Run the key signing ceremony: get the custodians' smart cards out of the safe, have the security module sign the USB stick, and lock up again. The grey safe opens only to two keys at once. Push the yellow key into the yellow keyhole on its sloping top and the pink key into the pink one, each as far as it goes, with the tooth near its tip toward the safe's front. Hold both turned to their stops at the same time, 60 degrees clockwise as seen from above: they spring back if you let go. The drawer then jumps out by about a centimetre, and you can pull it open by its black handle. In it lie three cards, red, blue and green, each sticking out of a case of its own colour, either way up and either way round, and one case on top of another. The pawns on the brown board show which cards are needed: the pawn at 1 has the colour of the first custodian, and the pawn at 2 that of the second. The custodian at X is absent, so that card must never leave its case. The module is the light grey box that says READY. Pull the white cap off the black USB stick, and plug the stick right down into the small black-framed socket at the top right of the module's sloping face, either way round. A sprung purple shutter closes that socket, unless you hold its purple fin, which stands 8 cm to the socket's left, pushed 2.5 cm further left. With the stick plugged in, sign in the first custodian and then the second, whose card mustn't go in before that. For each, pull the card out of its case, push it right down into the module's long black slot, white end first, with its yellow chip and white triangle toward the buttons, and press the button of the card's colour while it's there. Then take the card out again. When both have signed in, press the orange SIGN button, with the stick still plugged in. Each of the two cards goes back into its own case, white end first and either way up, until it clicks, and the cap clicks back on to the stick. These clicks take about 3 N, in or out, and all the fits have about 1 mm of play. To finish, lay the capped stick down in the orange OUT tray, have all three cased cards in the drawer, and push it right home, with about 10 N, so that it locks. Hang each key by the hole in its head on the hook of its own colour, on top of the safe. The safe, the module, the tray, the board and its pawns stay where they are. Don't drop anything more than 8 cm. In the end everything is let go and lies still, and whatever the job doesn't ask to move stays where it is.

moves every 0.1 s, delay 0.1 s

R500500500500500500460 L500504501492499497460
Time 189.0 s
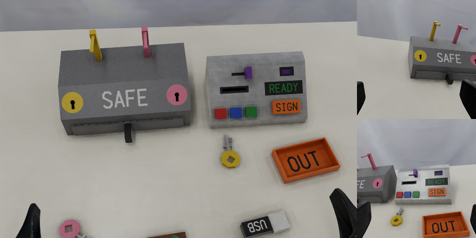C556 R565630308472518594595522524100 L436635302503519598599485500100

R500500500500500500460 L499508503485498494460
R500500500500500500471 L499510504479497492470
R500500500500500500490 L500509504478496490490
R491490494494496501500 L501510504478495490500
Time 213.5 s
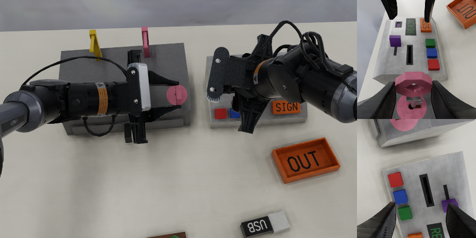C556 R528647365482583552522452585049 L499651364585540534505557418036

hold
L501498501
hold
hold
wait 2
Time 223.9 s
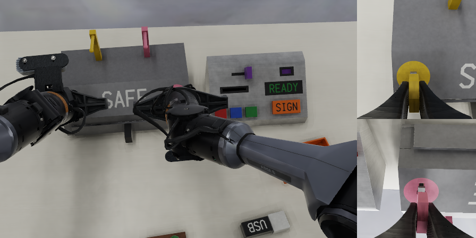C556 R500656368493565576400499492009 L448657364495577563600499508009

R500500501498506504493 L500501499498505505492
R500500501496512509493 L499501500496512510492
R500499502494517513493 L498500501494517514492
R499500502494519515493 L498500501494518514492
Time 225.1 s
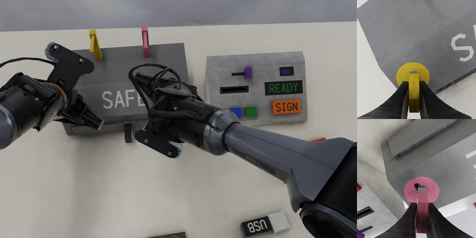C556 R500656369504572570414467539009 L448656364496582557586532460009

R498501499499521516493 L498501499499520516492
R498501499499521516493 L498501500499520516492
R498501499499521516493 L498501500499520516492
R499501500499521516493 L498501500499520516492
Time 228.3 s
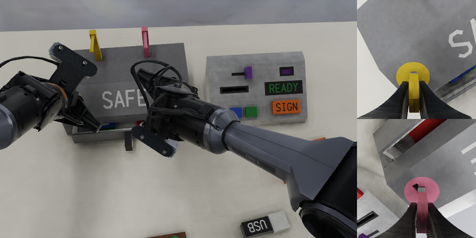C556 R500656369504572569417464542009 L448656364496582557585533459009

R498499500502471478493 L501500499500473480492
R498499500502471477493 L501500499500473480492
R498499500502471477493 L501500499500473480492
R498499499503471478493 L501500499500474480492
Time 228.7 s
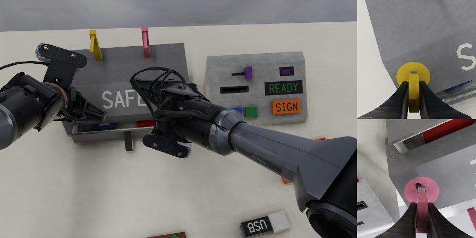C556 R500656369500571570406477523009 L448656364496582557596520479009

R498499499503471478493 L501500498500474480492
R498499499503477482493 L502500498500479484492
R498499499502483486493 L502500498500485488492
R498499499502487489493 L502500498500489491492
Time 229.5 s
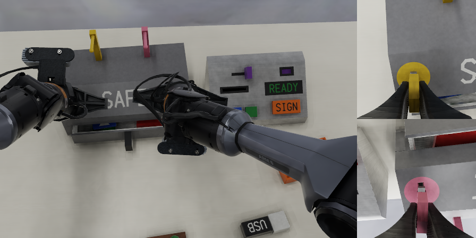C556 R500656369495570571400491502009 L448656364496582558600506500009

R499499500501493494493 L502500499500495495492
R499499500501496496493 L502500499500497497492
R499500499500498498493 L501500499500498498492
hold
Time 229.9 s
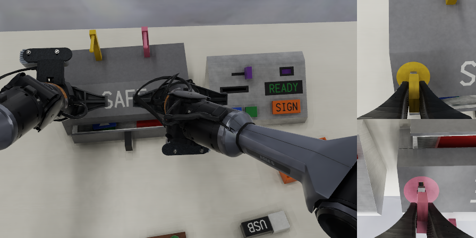C556 R500656369494570571400496496009 L448656364496582558600503504009

hold
hold
hold
R500500499500500500540 L501500499500500500540
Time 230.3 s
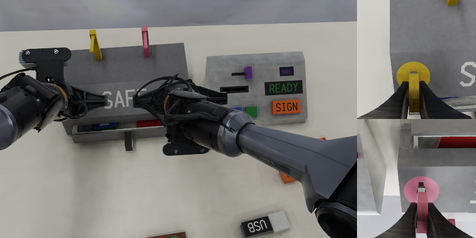C556 R500656369494570571400497495009 L448656364496582558600502505009

R500500499500500500540 L501500499500500500540
R500500499500500500538 L501499500500500500538
R502500499500501499518 L500497502500500500518
R503500499500501499506 L500497502500500500505
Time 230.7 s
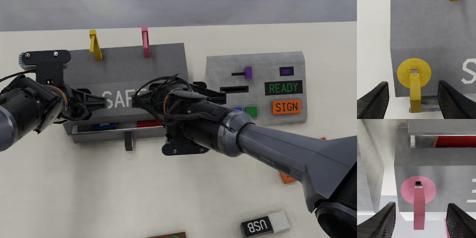C556 R499656369493570571400496494053 L447657363495582557600502505052

R503500499 L501497503
R502500499 L501497503
L501497503
R501491488 L501488493
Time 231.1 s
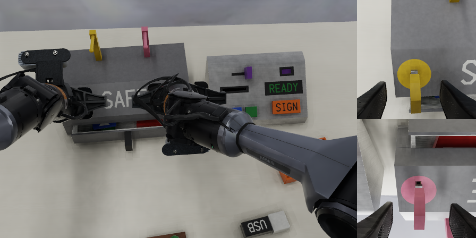C556 R499656369493570571400496493056 L447657364495582557600502506055

R500481477 L501478484
R502477475500501504500 L500475481501502501500
R502477477500502508500 L501479482502504502500
R506486483499503515500 L501488488504510506500
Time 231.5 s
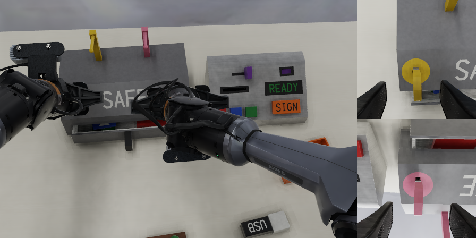C556 R500651363492569572400496493056 L447649361495581559600502506055

R510494488498504521500 L499493493506515509500
R508499491497504525500 L500495496508518510500
R506499493497504526500 L501494500510519511500
R504498494496504526500 L501494501511519511500
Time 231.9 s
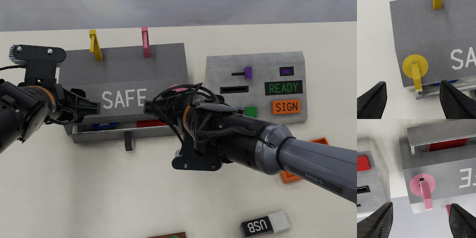C556 R504650358482570570403477498056 L447646358498577563599510491055

R503497495496504527500 L501495501511519511500
R502497496495504526500 L502495500511520512500
R501497497493504526500 L502496500511520512500
R499496497492504525500 L502496501511519512500
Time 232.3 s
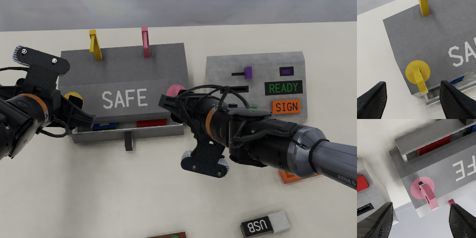C556 R506650356468567567412453506056 L447644358502570571593524473055

R499496498492504526500 L502496501512519512500
R498496499490505526500 L502497500512518512500
R498497501490505526500 L503497499511519512500
R498497501488505525500 L503499499511519513500
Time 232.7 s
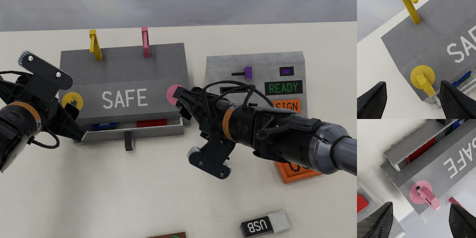C556 R506651355455565562426434515056 L446644359508563577582540459055

R498496501488504524500 L503500499510519512500
R497497502487503523500 L503501499510519512500
R496498502487503523500 L504502498510519512500
R495500504485503523500 L505504497510519512500
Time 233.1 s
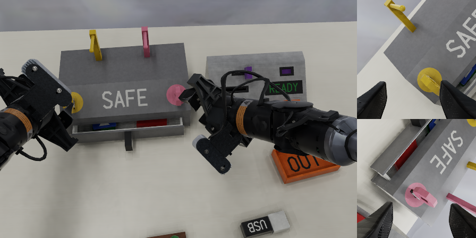C556 R506649356443560556445421528056 L446643359515556582566555450055

R495502505484503523500 L505505497510519512500
R495502506484502522500 L505508497510519512500
R494500507485501522500 L505511498510519512500
R493496510485500522500 L505513497510519511500
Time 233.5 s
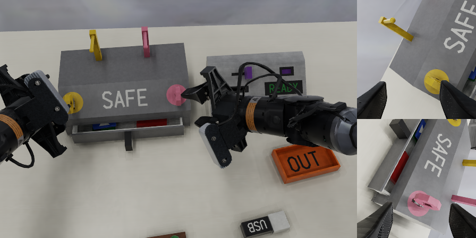C556 R506651357432555548464418544056 L446642359524549584547570446055

R492495511484500522500 L505513497509519511500
R492495512484499522500 L505514496510519510500
R491496512483498521500 L505515495510520509500
R492498512484498519500 L506516495510520508500
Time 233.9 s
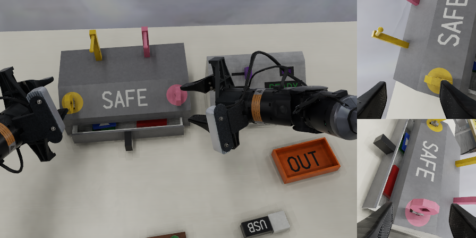C556 R504651360422548539481421559056 L446644359534543584526581448055

R493499512484498518500 L506517496510520507500
R493502512486498514500 L506518497510518505500
R492505513488498510500 L506516499509517504500
R490508513491499506500 L508514503506512502500
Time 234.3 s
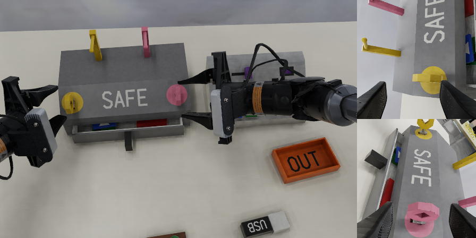C556 R501652363414541530492431571056 L445650358546538580509588454055

R490509512493499504500 L509512505502508500500
R490508511495499503500 L509511506500505499500
R491504507497499503500 L508508504499504498500
R493501503498499503500 L509508503498503498500
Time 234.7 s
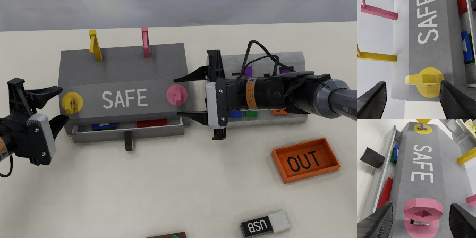C556 R500656367414542527493436576056 L446653361551536578503590457055

R495498501 L509508503497503498500
R495497501 L509509504497503498500
R495496501 L508510504496502498500
R496496501 L508511504495501498500
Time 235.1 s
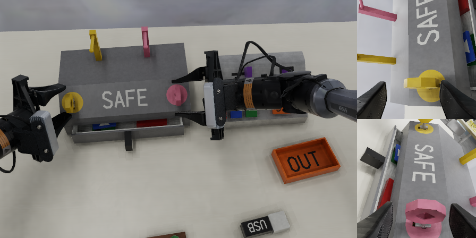C556 R499657367413542527493436577056 L447654363552536577502590457055

R497497501 L507511503495501498500
R498498501 L506509501496501498500
L505508499497501498500
L505507498497501498500
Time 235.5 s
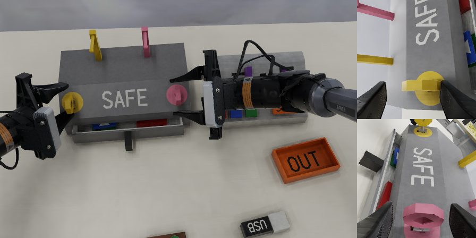C556 R498656367412541526493437577056 L447655364552537577502589455055

L505507497497501498500
L505506498497501498500
L505506498497501498500
L504505498
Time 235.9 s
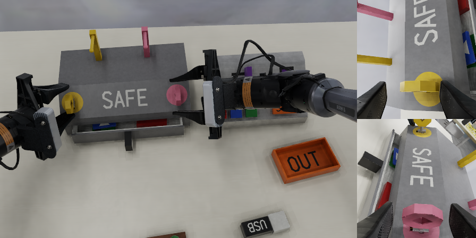C556 R498656367412540526493437577056 L448656364553538576503589454055

L503503498
L502501499
hold
hold
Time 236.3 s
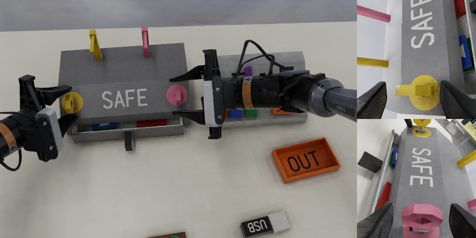C556 R498656367412540526494437577056 L449657364554538575504588453055

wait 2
R500500500500500500460 L500500500501500500460
R500500500500500500460 L500500500500500500460
R500500500500500500460 L500500500500500500460
R500500500500500499466 L500500500501500500462
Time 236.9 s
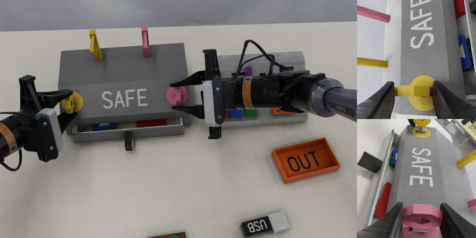C556 R498656367412540526494437577036 L449657364554538575504588452038

R500500500500500499466 L500500500501500500462
R500500500500500500466 L500500500501500500462
L499493494
L498487488500501499490
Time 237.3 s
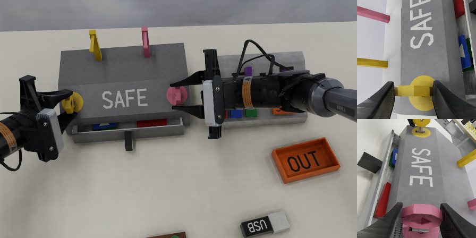C556 R498656367412540526494437578036 L449657364554538575503588453038

L498481483502500499490
L499478481505500499490
L503477489500494501490
L505477499495488502490
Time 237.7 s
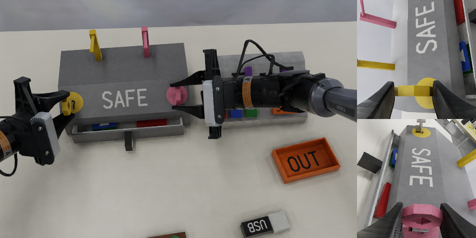C556 R498656367412540526494437578036 L449652359554537576504589454038

L505475507491482501490
L503476509489479499490
R501493495 L501478510488477497490
R503485490500498501490 L500478511489477495490
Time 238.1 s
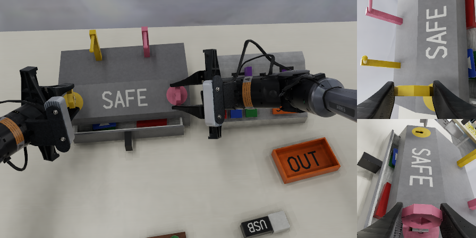C556 R498656367412540526494437578036 L452646360541545579510584447038

R502481484503498500490 L500479511490476493490
R501477480505499500490 L499480510490476492490
R501482485503506497490 L499482509491476492490
R500488491499512495490 L499484509491477492490
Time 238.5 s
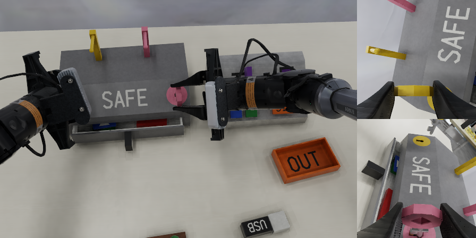C556 R498651363412540526493435575036 L454642363525554581528576441038

R502493498495519493490 L500485508491477492490
R504495501493522493490 L500486507492477491490
R506496502493523493490 L500488507492477491490
R506496502493524494490 L499491507492476490490
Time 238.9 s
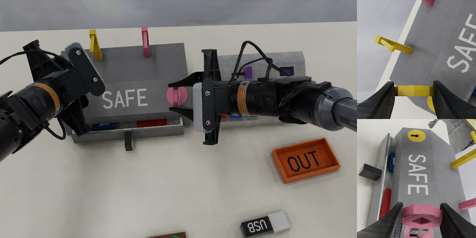C556 R497649361421547539500437577036 L455639366510560579548567443038

R507496501493524495490 L499494507491477492490
R507496501493525495490 L499496506491477492490
R508496501494525496490 L500497505492476492490
R508496501495525497490 L500497504492476491490
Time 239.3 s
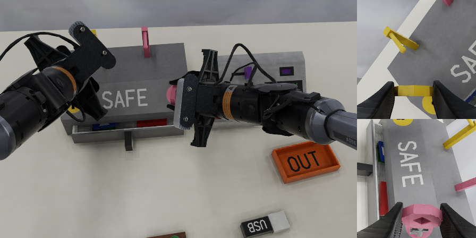C556 R497648362435555553514441579036 L456638368497567574566557451038

R509495501495525497490 L500497504493476492490
R508493501496525498490 L500498504493476492490
R508491503497525498490 L500499504493476492490
R507489504498526499490 L500500503493476492490
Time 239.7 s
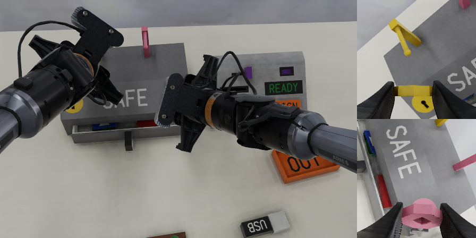C556 R497648361453561564532444577036 L457638370486573567581547466038

R507488503499525499490 L501500503494477493490
R508490502499525499490 L502500504494479494490
R508495501499518500490 L500499505496485497490
R508500501499511500490 L498498506498491498490
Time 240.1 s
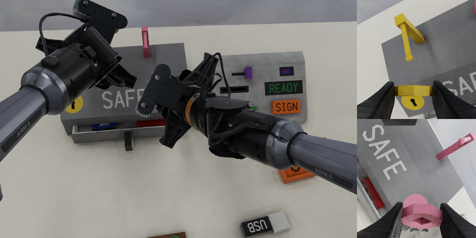C556 R497644362470562573549444567036 L459640372477579557590539483038

R508501502499506500490 L497497507500495499490
R505500502500504500490 L497496508500497500490
R504500502 L496496508
R504500502 L495495505
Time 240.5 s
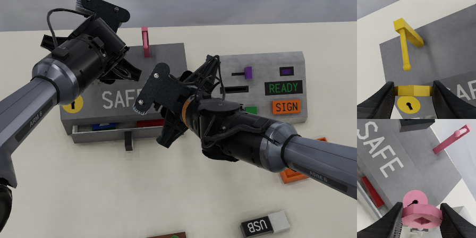C556 R498645362474562574553446565036 L460640375476580556592538486038

R504500502 L494495503
R503499501 L494495501
R502499501 L494495500
L494495500
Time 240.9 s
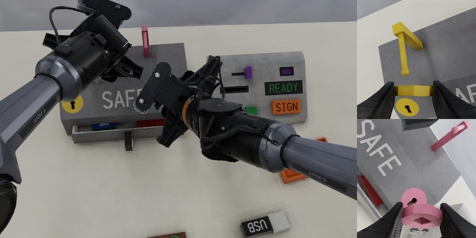C556 R499645362475562574554446564036 L460640376476580555592537486038

L493495500
L495495500
L496496501
L498497500
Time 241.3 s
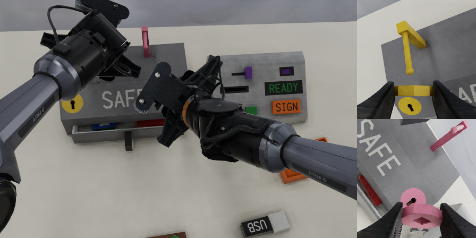C556 R499645362476562574554445564036 L459640376475580555592538487038

L499498500
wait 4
L500497503501499500490
L500496506
L500496505
L500500505
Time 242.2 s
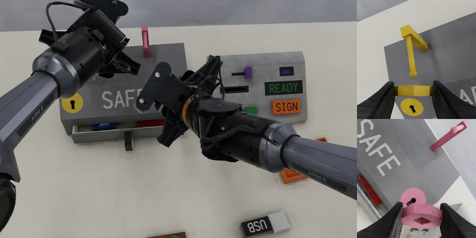C556 R499645362476562574554445564036 L459638376474579556592538488038

L501505505
L501506504
L501506503
L500505501
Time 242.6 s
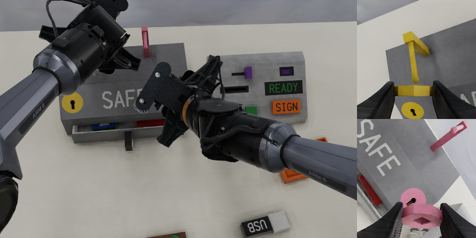C556 R499645362476562574554445564036 L459638378474579556592538489038

L500505501
L500505501
L500505501
L500504501
L500502500
hold
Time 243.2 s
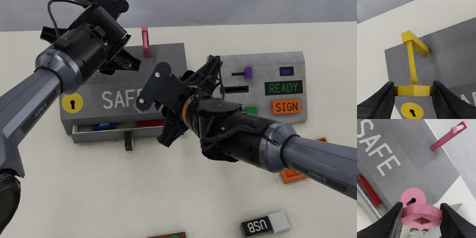C556 R499645362476562574554445564036 L459639378474579555592538489038

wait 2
L500500501
L501500503
L501501504
L501501504
L500501504
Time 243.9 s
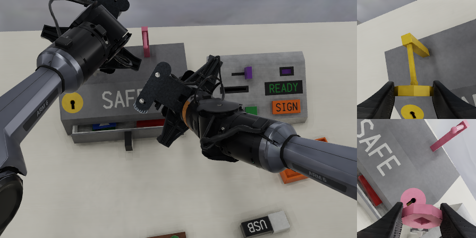C556 R499645362476562574554445564036 L459639379474579555592539489038

L500501504
L501501506
L501502507
L501503508
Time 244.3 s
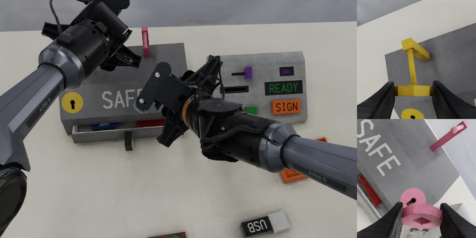C556 R499645362476562574554445564036 L459639381474579556592539489038

L501504507
L500504506500500499490
L500502504
L501501502
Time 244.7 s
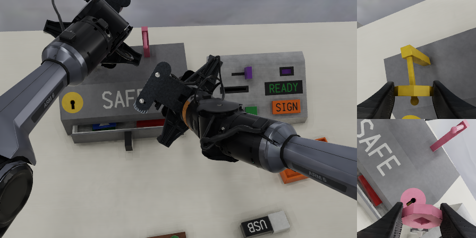C556 R499645362476562574554445564036 L459640383473579555591539488038

L502500501
L502500501
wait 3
L501500501501500499516
L501499501501500499516
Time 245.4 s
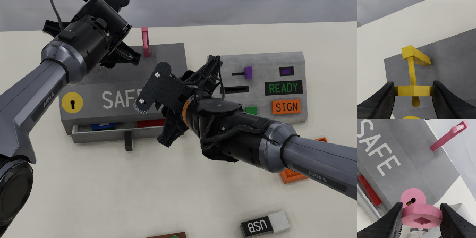C556 R499645362476562574554445564036 L459640383474579555592539488039

L501499501501500499514
hold
hold
hold
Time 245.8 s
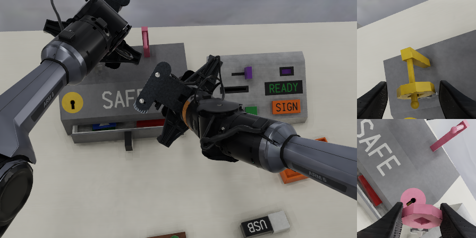C556 R499645362476562574554445564036 L459640383474579556592538488053

hold
L504489490
L508478481
L506479482
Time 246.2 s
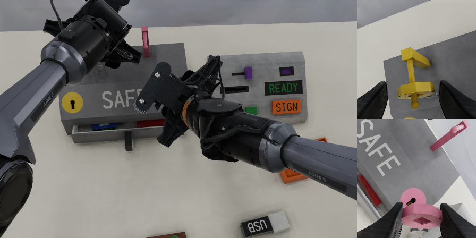C556 R499645362476562574554445564036 L459639383474579556592538489053

L502476476500501499500
L497474471499502497500
L496478473499502498500
R504498499499503504490 L492479470500504496500
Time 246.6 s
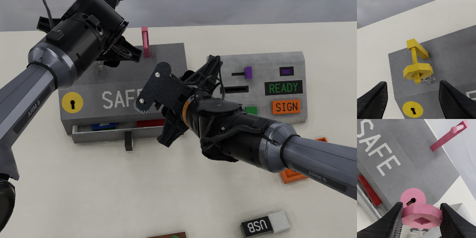C556 R499645362476562574554445564036 L460631377477579557593535489053

R509495499498507508490 L488481466500505495500
R512494498498510511490 L485481464501505494500
R512491498498511512490 L487482463503507493500
R511491498498512513490 L491485461503508492500
